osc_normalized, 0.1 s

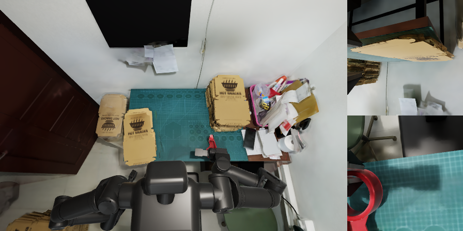R 202 -286 68, 2 -2 -100, 99 -12 2, 13. L 100 237 68, 91 -39 -13, 13 -4 99, 40. Camera 65 -36 1237, 36 1 -93, 0 -100 -1

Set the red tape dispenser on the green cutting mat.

[0.036, 0.064, -0.006, -0.004, 0.000, -0.005, 1.00, 0.000, 0.000, 0.000, 0.000, 0.000, 0.000, 0.25]
